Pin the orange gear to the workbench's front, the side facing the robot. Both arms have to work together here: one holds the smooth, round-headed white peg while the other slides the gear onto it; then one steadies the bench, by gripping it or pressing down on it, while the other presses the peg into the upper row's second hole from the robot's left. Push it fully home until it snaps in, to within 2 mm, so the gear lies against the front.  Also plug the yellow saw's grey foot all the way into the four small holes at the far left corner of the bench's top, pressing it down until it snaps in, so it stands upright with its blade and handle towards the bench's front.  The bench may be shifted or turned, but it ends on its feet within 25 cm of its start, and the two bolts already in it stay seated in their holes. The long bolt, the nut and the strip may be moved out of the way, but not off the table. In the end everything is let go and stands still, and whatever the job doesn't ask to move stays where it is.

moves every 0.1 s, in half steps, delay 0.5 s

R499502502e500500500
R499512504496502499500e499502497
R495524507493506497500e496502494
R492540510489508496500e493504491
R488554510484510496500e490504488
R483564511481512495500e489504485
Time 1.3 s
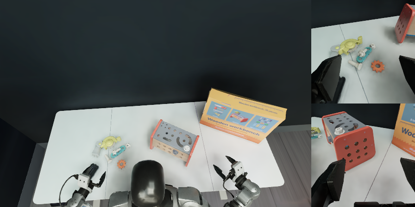C556 R575741324446527580583507555080e564734258 L422743315531527591595497468080e442750250

R478572509479514492500e485506482
R474578507478514490500e482506480
R466582506479514488500e481506478
R461584502481516489500e479504477
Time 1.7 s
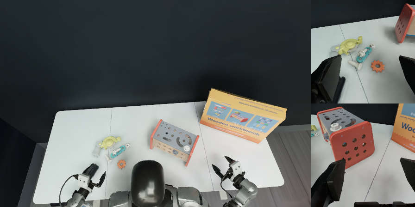C556 R574745325449531580585508551080e563735257 L422743315531527591595497468080e442750250

R452580497483516489500e476504474
R446576495485516490500e473504475
R441566493487514489500e473504475
R435558491489516489500e471502474
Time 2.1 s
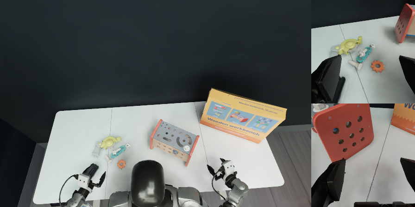C556 R571758327458543580590509542080e561736254 L422743315531527591595497468080e442750250

R432546487493516491500e469500474
R430534487496516492500e469500474
R432522487498518493500e469498475
R434510488500518494500e470498478
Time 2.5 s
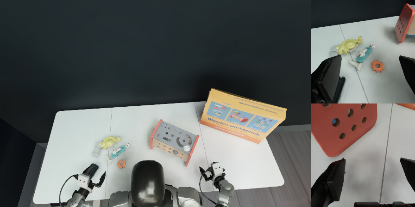C556 R564772327470553579595507531080e556737250 L422743315531527591595497468080e442750250

R434500488503520497500e470496478
R440492488504520500500e469496480
R446484490504520501500e471496481
R453478493506520502500e474496484
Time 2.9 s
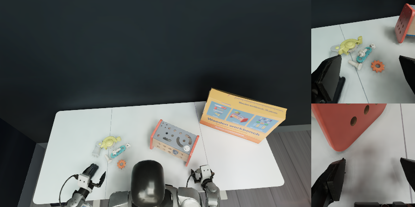C556 R552780324484559579598502518080e551737245 L422743315531527591595497468080e442750250

R459478489504518501500e476494485
R466478489503518503500e478494485
R471478493505514504500e481496489
R476482495503510503500e484496492
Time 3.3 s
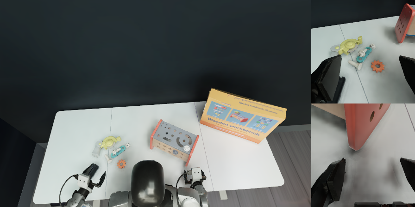C556 R545780323495558581600499506080e547736242 L422743315531527591595497468080e442750250

R482486496503506503500e488496493
R486490497e493498495
R486494497
R487494500
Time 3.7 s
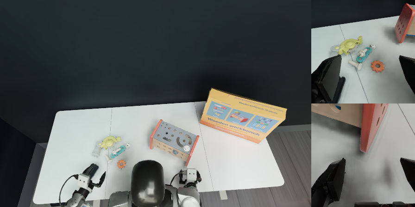C556 R540777321506556582600499493080e543735240 L422743315531527591595497468080e442750250

R487496500
R489496500
R487496500
R492496499
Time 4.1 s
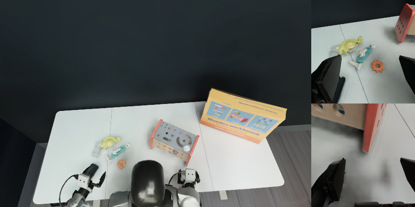C556 R539776321509556583600499490080e542735239 L422743315531527591595497468080e442750250

R494496500
hold
hold
hold
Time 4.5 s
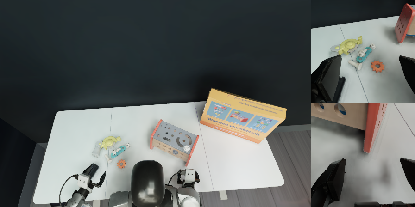C556 R538776321508556583600500490080e542735239 L422743315531527591595497468080e442750250

L499500502e500500500
L500498506e499500502
L500496513504498501500e497500503
L499494519506498500500e494500504
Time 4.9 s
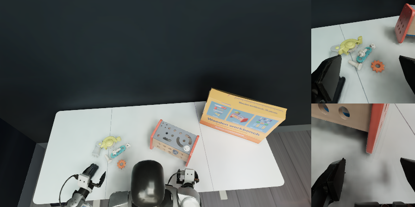C556 R537775321507555583600501491080e541735239 L422743315531527591595497468080e442750250

L501492526508498501500e494500504
L501490532509498499500e491500507
L499488536511498500500e488500508
L502486541511496498500e488500510
L502484546512494496500e487500512
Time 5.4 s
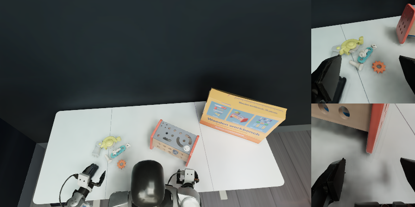C556 R537775321508555583600501491080e541735239 L422742316529526592595498470080e441750251

L503484550512494496500e484498513
L504484551513494494500e484498513
L504484553512492492500e484498513
L506484553512490492500e484498515
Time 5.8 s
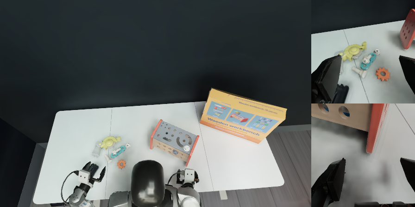C556 R537775321508555583600501491080e541735239 L421741321527522594596499472080e440750252

L507486554511488489500e483498517
L508488552509488488500e485498518
L508490552507486488500e482496519
L507496550503486486500e482496519
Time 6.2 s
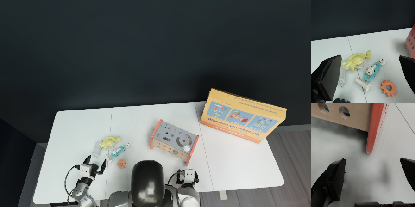C556 R537775321508555583600501491080e541735239 L421739330523516596597498477080e437750254

L510502547502484484500e482496519
L509506544498482482500e484496520
L511512540496482483500e484494520
L510518536491482484500e484494520
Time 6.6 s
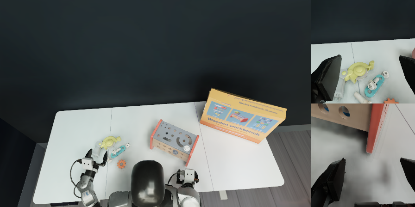C556 R537775321508555583600501491080e541735239 L421738340514510599599493486080e434749257

L508526531487480484500e484494520
L510530525484480485500e484492520
L507538520482478487500e485492518
L506542513479478488500e487492518
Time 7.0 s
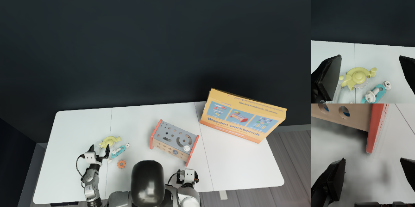C556 R537775321508555583600501491080e541735239 L422740348503511599599484499080e431748260

L506544507478478490500e487492518
L504546500475478493500e487492517
L504548495474478495500e487492517
L504548491472480496500e489492517
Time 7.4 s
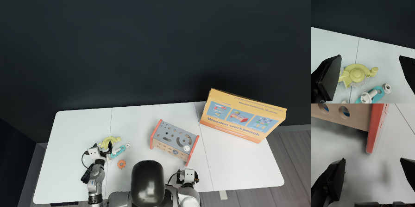C556 R537775321508555583600501491080e541735239 L422745352493520598597477512080e429747262

L502546484471480498500e490492515
L500542478472482500500e490492515
L498538476473482503500e491492514
L496536475475484504500e491492514
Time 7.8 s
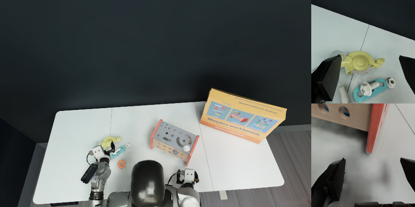C556 R537775321508555583600501491080e541735239 L423756352479538590592476531080e426746265

L496530477477484504500e493494514
L494526476477486504500e493494512
L493520478481488506500e494494511
L493514480483490506500e495494509
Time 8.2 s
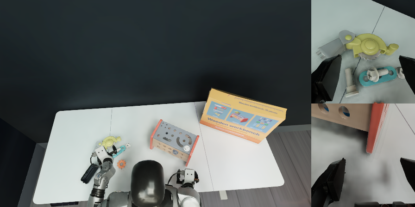C556 R537775321508555583600501491080e541735239 L423765347469554578588484545080e425744267

L495508485487492506500e495496507
L497502490492494504500e497498507
L497500497e499498504
L497494503e499498504
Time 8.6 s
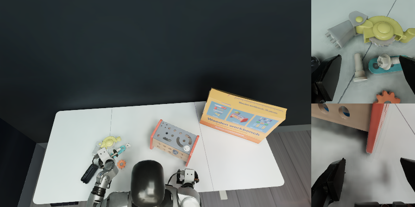C556 R537775321508555583600501491080e541735239 L422771342462565566584494554080e423743269

L496492505
L496492505
L498492506
L498492506
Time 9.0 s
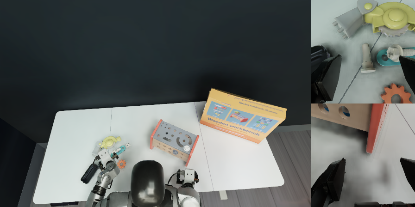C556 R537775321508555583600501491080e541735239 L422773339458568560582500557080e423743270

L499492504
L499492504
L499494504
L499496504
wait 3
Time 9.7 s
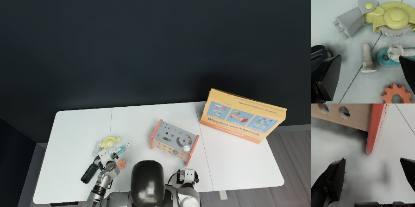C556 R537775321508555583600501491080e541735239 L422773339458568560582500558080e423743270

hold
R502504505500500500489 L499506502489496494482
R502508511500500500489 L497512501482494487482
R503510516500500500483 L496520499473492481473
R503512516497500501489 L496526494470492478481
R503512516497502501484 L497528497470492478473
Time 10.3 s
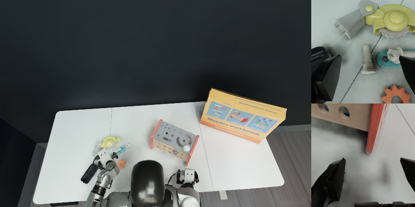C556 R537775321508555583600501491080e541735239 L422773340457568560581500558080e423742270

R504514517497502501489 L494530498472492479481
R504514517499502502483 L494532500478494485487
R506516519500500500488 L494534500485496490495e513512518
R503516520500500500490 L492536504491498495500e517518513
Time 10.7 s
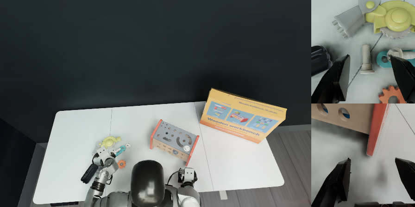C556 R537776323507555583600500491059e541737241 L421774341462577551579499561047e422741275

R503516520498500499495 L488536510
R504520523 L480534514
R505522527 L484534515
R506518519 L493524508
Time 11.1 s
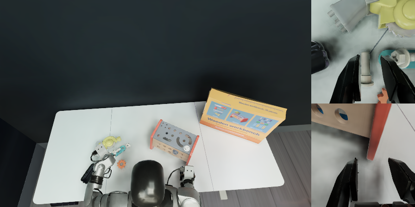C556 R538777326508555583600500491041e542740243 L420778342467586540577499564026e422741280

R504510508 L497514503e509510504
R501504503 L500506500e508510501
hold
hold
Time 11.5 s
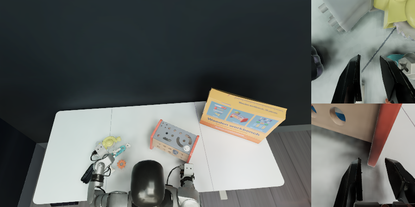C556 R538780330508555583600500491034e542743247 L418784343469587537576499565025e424743282

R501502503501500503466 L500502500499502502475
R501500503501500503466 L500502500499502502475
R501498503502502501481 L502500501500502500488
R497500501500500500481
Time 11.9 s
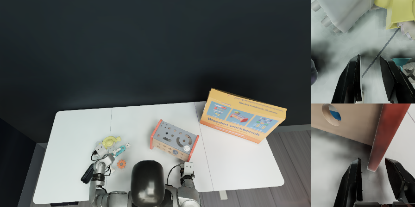C556 R539781331508556583600499491034e542745249 L418786344469587537576500565025e425744283

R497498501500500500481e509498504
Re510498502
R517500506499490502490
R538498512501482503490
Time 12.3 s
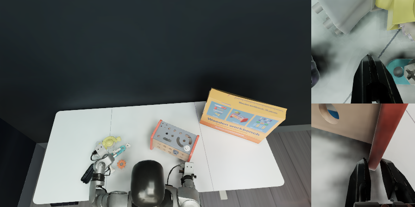C556 R539782331509556582599500490019e542744249 L417786344468587537576500565000e425744283

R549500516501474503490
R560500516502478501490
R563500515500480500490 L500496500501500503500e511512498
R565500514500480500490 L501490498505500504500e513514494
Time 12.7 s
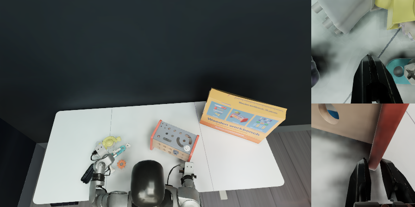C556 R540782331508556582600499491018e545744250 L417786344468587537577500564000e425744283

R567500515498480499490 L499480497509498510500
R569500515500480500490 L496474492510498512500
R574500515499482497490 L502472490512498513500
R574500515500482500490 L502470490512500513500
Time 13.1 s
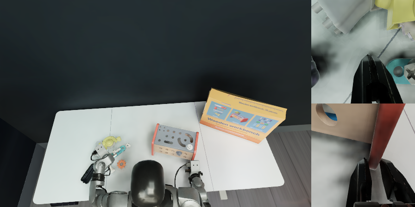C556 R547782334495556583600500506017e552742252 L418786344469587537577500564000e425744283

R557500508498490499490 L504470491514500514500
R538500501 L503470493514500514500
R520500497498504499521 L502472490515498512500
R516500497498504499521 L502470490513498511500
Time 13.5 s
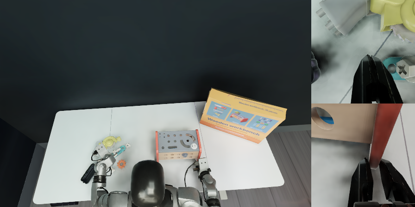C556 R555782337482555581598501521015e559739256 L419782344466584542577499564000e427746281

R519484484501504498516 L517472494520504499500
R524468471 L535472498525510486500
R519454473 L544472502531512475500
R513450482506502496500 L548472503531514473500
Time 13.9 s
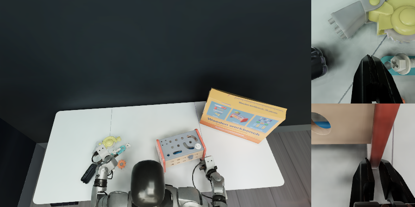C556 R562782338475555579596502529017e562737259 L419776343459576551577499564000e427747277

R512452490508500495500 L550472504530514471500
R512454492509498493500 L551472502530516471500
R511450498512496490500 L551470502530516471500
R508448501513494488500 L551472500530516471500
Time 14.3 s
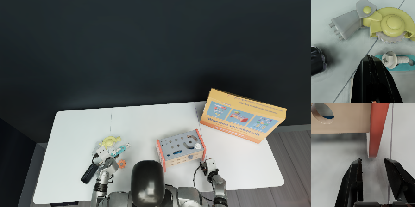C556 R563781334476557579596502528032e562735256 L423772343463571560579490561000e428748273

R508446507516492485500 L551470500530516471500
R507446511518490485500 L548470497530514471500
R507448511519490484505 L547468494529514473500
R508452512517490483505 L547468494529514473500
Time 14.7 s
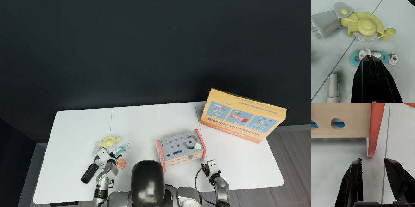C556 R564773330476555580596499530032e563731252 L432766344482561577580463547000e430749266

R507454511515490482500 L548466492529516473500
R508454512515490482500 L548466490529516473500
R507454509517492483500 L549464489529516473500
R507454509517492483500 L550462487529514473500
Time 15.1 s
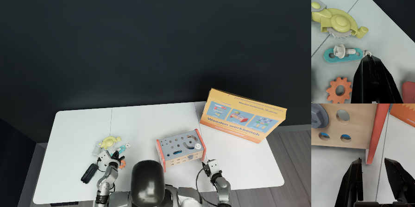C556 R563766331474550583594492534033e563729250 L440760345498548587576444533000e433750261

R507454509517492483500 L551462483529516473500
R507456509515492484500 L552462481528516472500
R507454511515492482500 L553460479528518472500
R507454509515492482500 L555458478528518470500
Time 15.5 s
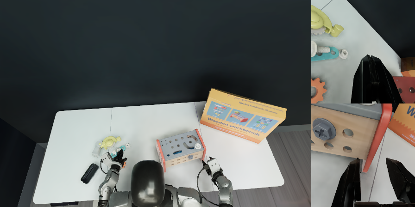C556 R563760333472545585590482540037e564727249 L448753344513530595567427513000e438751256

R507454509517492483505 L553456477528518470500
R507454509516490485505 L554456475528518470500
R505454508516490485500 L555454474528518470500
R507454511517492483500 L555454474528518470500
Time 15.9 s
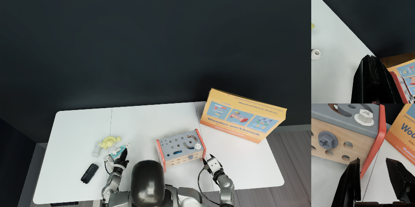C556 R562752334469539587585471543037e564726249 L457744342526505596553416490000e444752253

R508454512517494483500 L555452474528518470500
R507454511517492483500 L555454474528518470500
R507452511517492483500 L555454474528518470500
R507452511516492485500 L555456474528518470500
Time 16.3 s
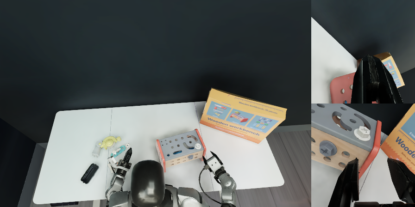C556 R562747335466534588581463546041e565725249 L463737340533484593538412471000e448753251

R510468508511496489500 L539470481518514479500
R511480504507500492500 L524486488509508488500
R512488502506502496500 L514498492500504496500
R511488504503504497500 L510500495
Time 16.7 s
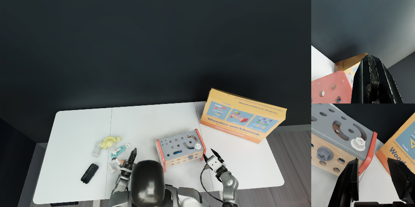C556 R561740336463529588574452547041e566724250 L472727336537459583518415450000e454754251

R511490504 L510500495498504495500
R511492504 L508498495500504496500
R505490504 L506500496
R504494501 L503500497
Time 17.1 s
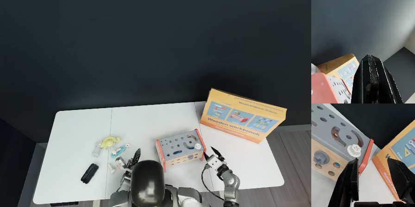C556 R561737337461528588570447548041e566724251 L476723334538449578510419442000e457754252

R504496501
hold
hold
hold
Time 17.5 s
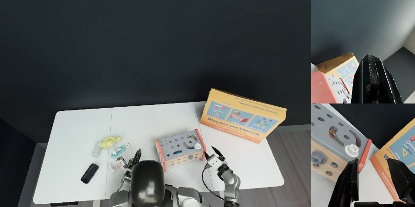C556 R562736337462527589570446546041e567724251 L477723334538449577509419442000e457754252

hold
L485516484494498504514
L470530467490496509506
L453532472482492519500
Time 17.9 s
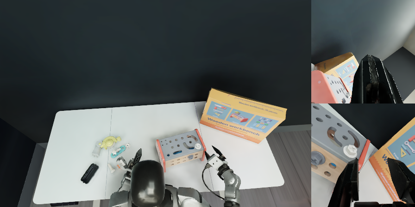C556 R562735338463527589570446546041e567724251 L477723333538449577508419442000e457754251

L445524488479488526500
L443520498475488531508
L442520500474486531508
L444522500472486530509
L442522500472484530505
